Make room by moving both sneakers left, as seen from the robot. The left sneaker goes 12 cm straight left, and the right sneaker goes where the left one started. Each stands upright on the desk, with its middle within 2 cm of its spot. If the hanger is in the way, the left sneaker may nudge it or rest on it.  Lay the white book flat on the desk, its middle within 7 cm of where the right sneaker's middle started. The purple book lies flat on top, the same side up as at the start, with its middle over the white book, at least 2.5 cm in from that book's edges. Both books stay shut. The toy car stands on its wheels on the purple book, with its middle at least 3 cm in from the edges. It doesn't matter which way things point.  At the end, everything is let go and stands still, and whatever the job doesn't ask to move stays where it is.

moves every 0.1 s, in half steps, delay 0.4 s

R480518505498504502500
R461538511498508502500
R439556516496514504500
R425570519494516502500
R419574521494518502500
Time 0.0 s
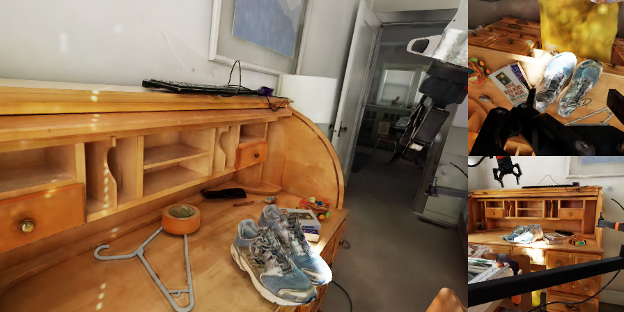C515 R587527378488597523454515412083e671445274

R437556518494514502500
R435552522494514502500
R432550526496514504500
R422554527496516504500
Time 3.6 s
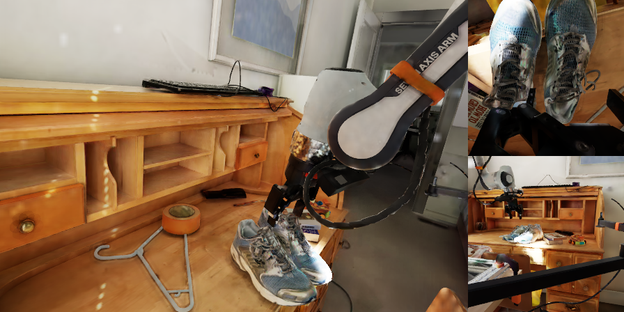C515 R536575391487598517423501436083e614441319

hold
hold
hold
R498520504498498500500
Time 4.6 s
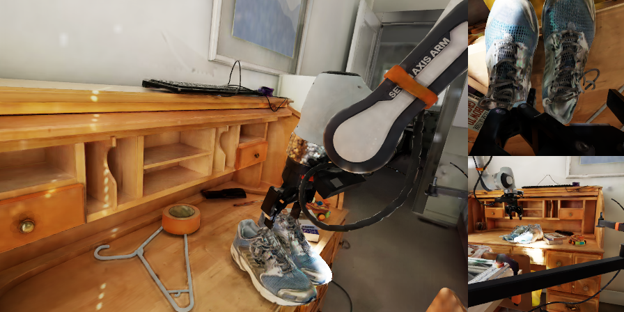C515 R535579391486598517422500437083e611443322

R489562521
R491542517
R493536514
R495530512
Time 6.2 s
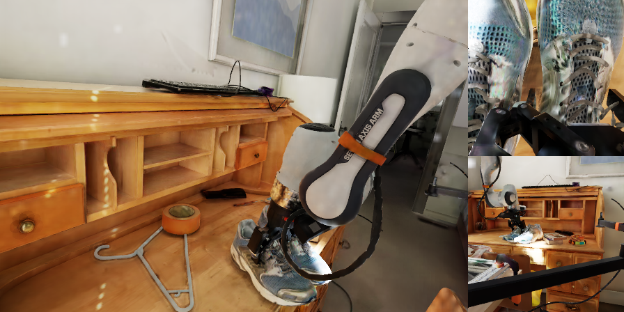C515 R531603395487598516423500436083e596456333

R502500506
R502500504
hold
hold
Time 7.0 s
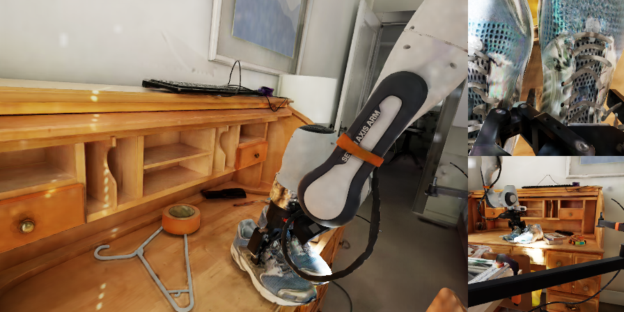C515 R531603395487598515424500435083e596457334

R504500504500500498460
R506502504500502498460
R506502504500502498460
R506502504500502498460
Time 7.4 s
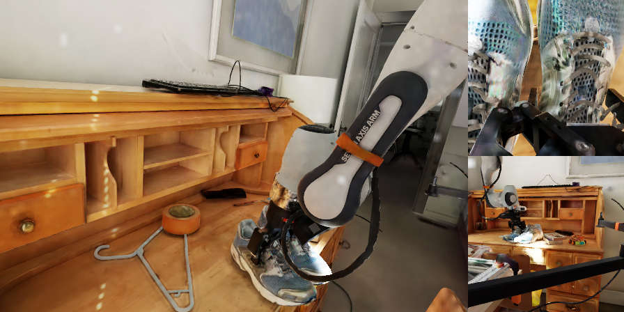C515 R531603395486598515424500435079e596456334

R506502504
R506502504
R506502504
R506502504
R506502504
R506502504
R506502504
R506502504
R500482494
R491462485
R476452463500496498490
R460442440500490498490
R447448419500486498490
R442458407500482498490
R459468422500486498490
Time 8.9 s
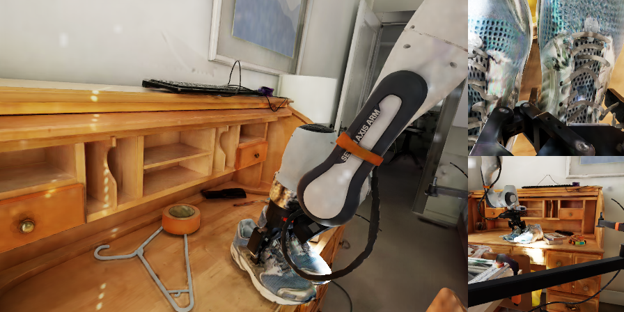C515 R530602395486598516425500434079e596456333

R465476426500486498490
R470478432500486498490
R474478438502488498490
R476484443502488498490
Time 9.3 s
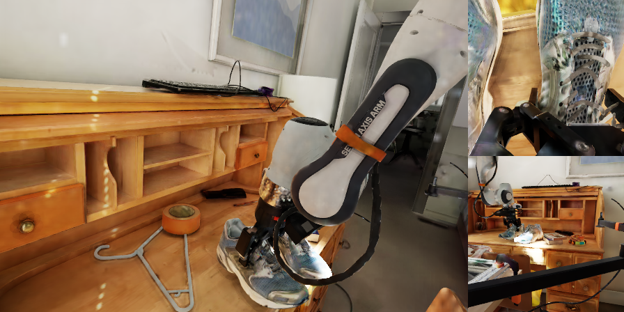C515 R520599384483598514431499427079e595455329

R481490451502488498490
R483494459502490498490
R488498467502492498490
R490500475504494498490
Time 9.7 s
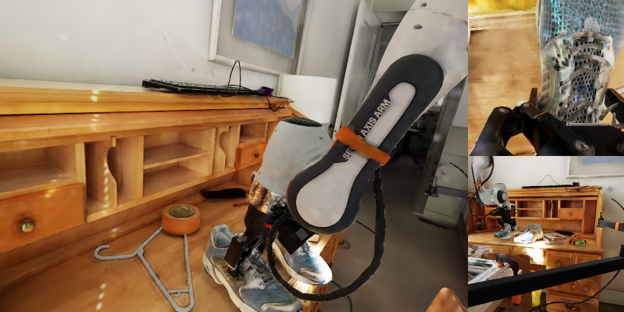C515 R514599376482598512436498423079e593455327

R493502480
R493506486
R493508490
R496510494
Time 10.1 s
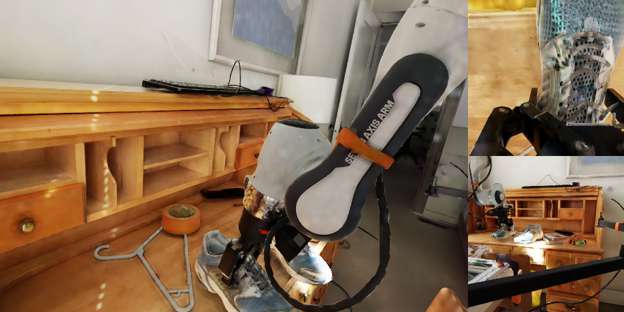C515 R512600372482598511439498420079e592455326

R494508496
R494502498
R492496499
R492494499
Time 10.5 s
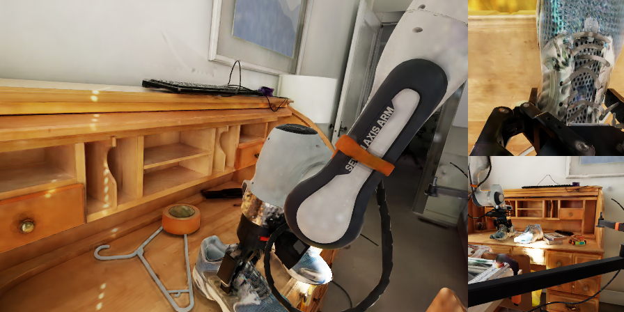C515 R512602370482598511441498420079e591456326

R492494499
R492494501
R492496499
R492494499
R492494501
R494496498504500500514
R494496498
R494496498
R494496498
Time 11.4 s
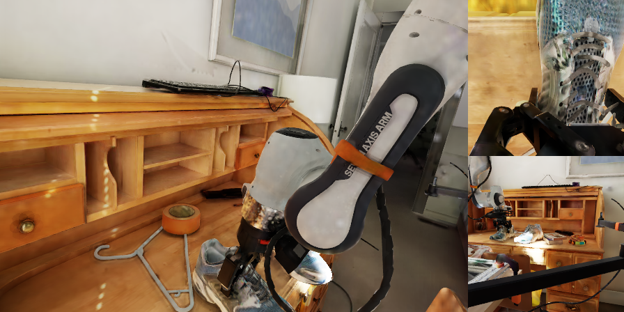C515 R512603370482598511441498419079e590456326

R496498498
hold
hold
hold
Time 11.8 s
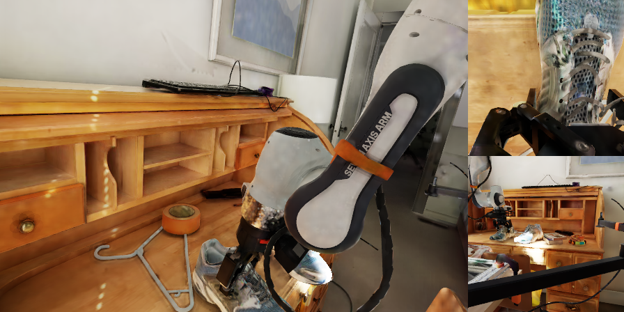C515 R511602370482598511441498419083e590456326

hold
hold
hold
hold
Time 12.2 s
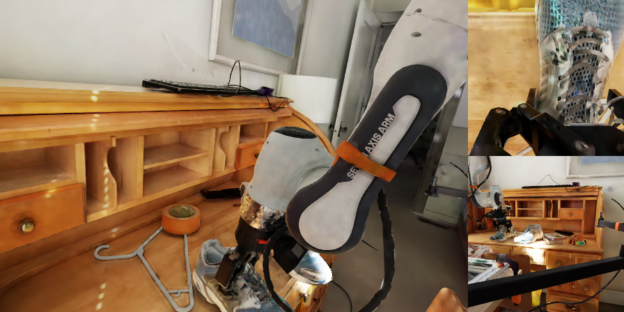C515 R511602370482598513441500419083e590456325

hold
R506476496
R509454491
R513428489
R521406485
R531384480
R540368473
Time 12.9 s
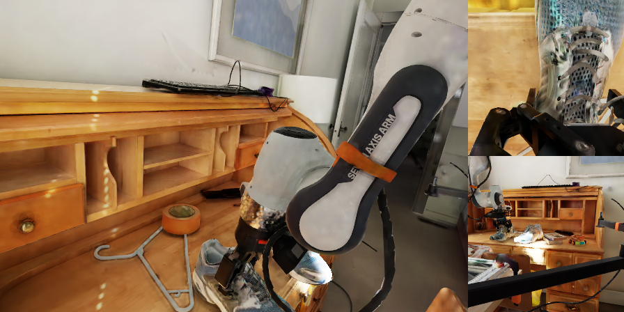C515 R511602370482597513441500419083e591455324

R563366488498506500500
R582370505498510502500
R598410528498514504500
R605448545498516506500
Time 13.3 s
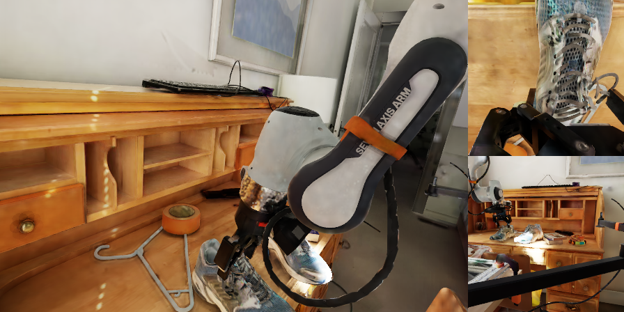C515 R510589370482597514441500419083e598450321

R604478554498516506500
R579492537498510504500
R569496538500510506500
R567494542501510508500
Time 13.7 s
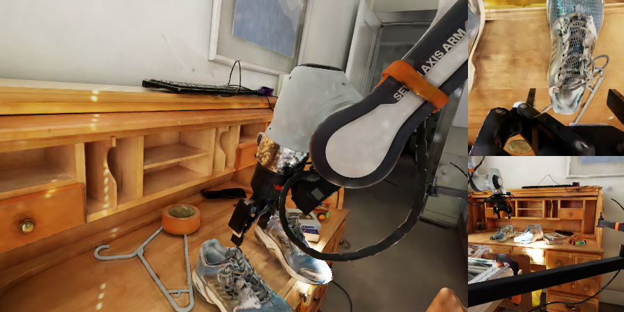C515 R519574374480597516436500424083e609443317

R574492553501512510500
R563490542501508508500
R565490544503508508500
R567488546503510510500
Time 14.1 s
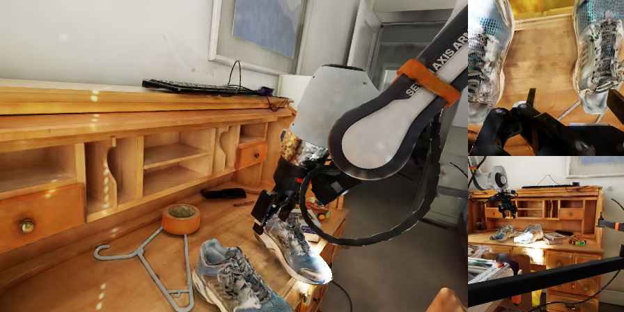C515 R528574382480596518430499429083e613441317

R576490553503512510500
R563490540503510508500
R563490540504508508500
R556490537503508508500
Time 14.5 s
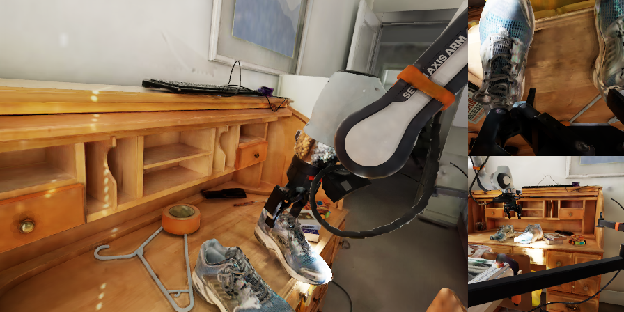C515 R536575391479596520426498433083e615441319

R556490537503508508500
R554490535502508506500
R546490525502504506500
R537492518502504506500
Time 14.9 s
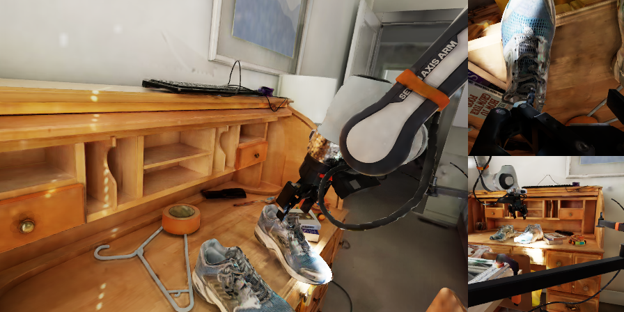C515 R544575399477594523421496438083e616441320

R531492512
R529494508
R527494508502500504500
R527494508502502504500
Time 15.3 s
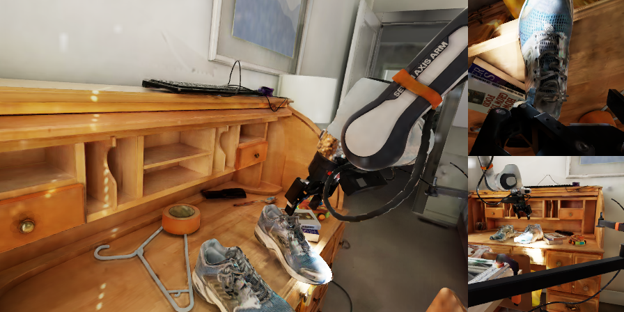C515 R550574404476594525419495442083e618441321

R527494508
R526496506
R520496503
R516496499
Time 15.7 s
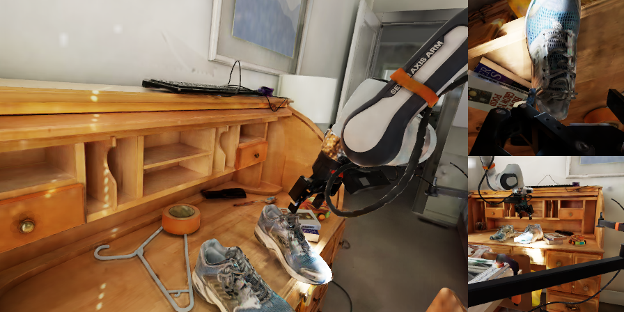C515 R552574407475593526418494444083e618441322

R514496497
R512496497
R512496497
R512496497
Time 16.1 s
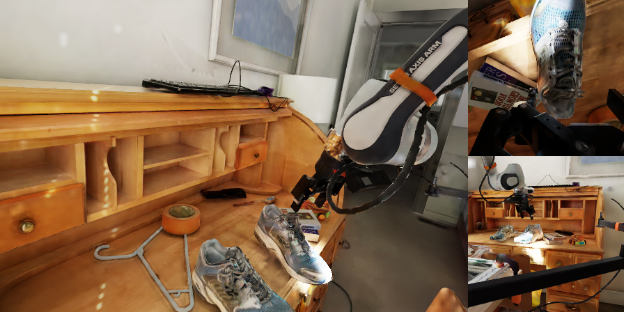C515 R553574408475593526417494444083e618441322

R510496495
R506494496
R502494496
R500494496
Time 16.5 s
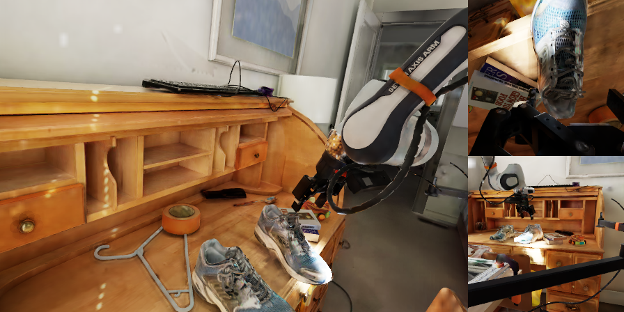C515 R554574408475593526417493444083e619440322

hold
hold
hold
hold
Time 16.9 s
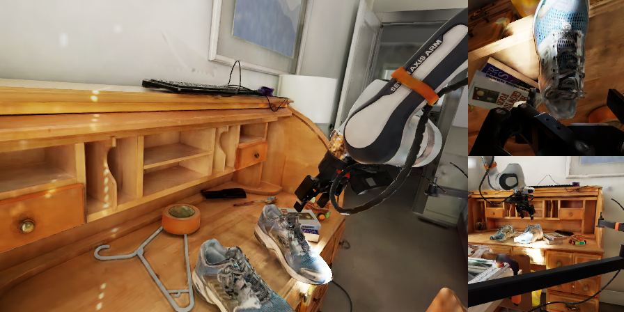C515 R555574408474593527418493443083e619440321

hold
R494522506
R489542511500502500500
R481564517
R478580525
R474586532
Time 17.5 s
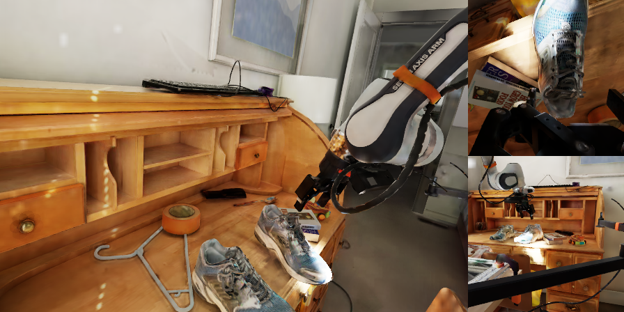C515 R555573407474593527418493443083e619440322

R472584538502500498500
R470578540
R470572540
R474554534
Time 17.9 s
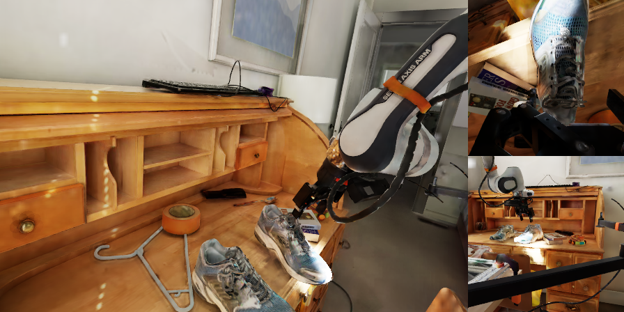C515 R554581407474593526417493444083e615443326

R478548531
R480544529
R480540527
R482536525
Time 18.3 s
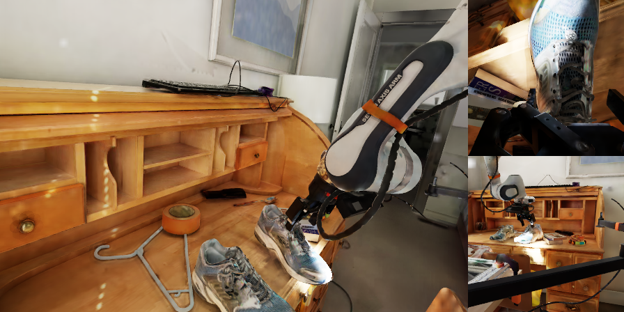C515 R552590410475593527417494444083e610448333

R483534523
R483532521
R483532521
R483532521
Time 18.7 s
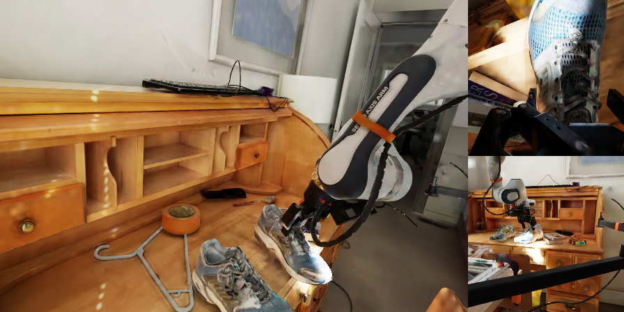C515 R550594412475593527417494444083e608451337

R485532521
R487526519
R489522519
R489516517
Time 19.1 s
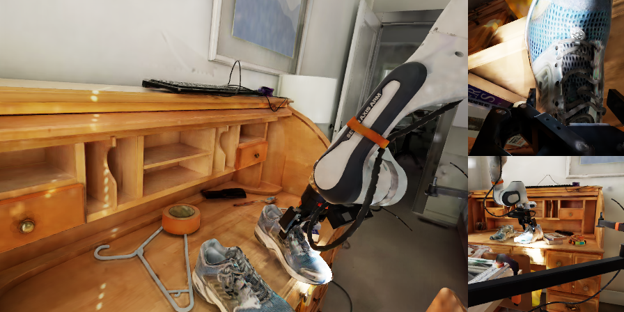C515 R550597412475593527417494444083e607453339

R489514515
R489514515
R491514513
R493514512
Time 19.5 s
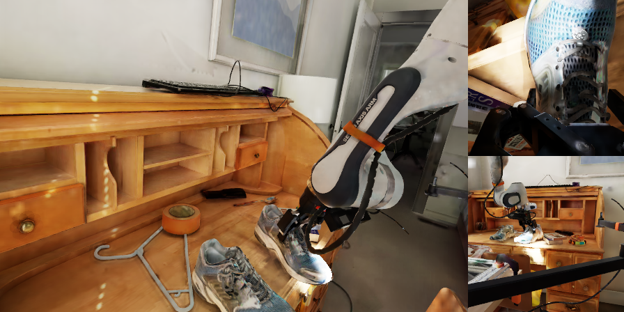C515 R549598413475593527417494444083e606454340

R495510508
R496506506
hold
hold
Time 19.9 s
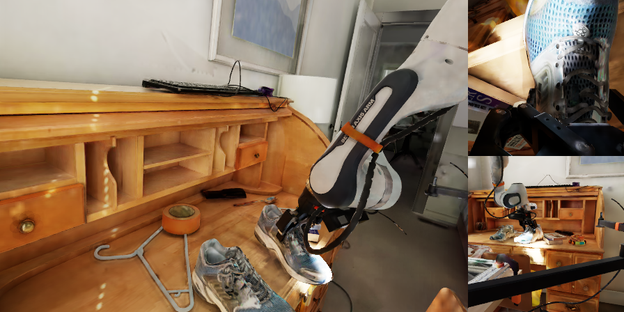C515 R548599414475593527417494444083e605455341

R500496498
R502496498
R502496498
R502496498
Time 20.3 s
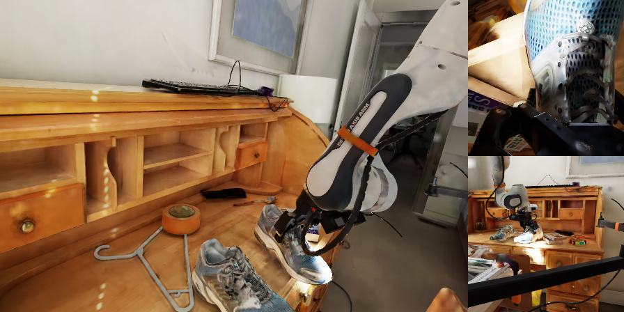C515 R548600415475593527417494444083e604457342

R502496498
R502496498
R502496498
R502496498
R502496498
R502496498
R502498498
R502498496
R504498496
R504500496
R504500496500500500460
R504500496500500500460
R502500498500500500460
R502500498500500500460
R502500498500500500460
R502500498500500500460
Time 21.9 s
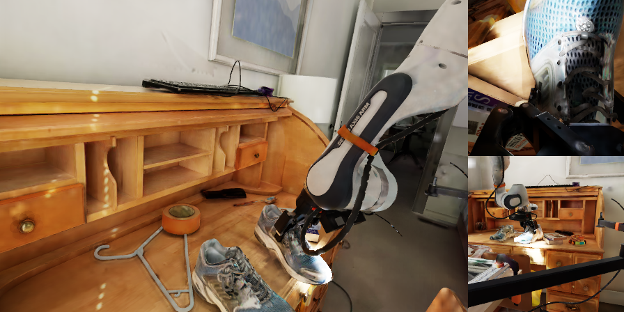C515 R548600415475593527417494444079e605456342

hold
hold
hold
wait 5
R492482493
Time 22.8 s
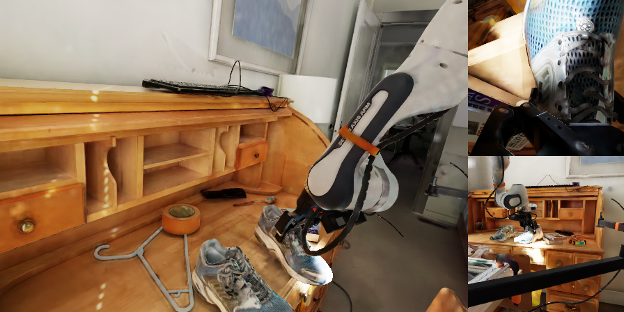C515 R548600415475593527417494444079e605456341

R485462485
R466454466498494496490
R447448451496490494490
R432458438492484493490
R424472433489480491490
R445484453492486493490
R448492463493486490490
R450494471493486490490
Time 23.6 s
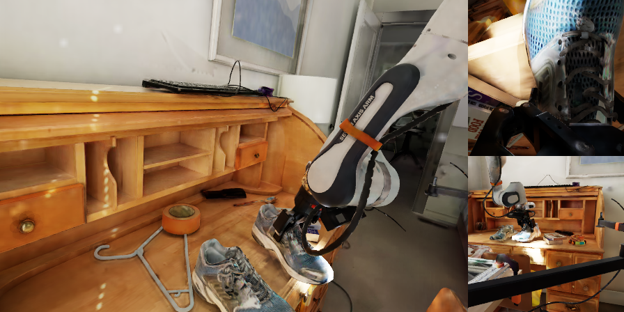C515 R543596408476594524421495439079e603453336

R448494475493486490490
R447500481496488492490
R453506489498492494490
R460510495498494494490
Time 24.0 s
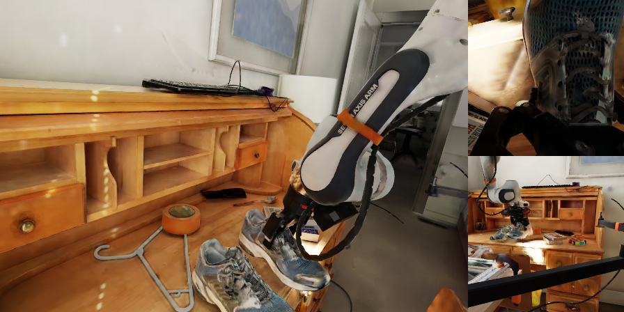C515 R536595398478596517427496431079e601451330

R464516502498496494490
R468516508
R471518514
R475520516
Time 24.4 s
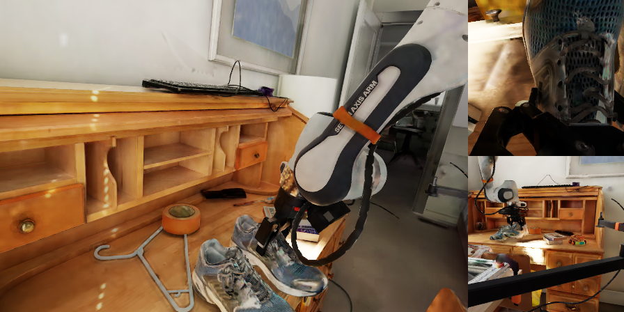C515 R531596392480597513432495427079e599452329

R475520518
R475522518
R473518518
R473512518
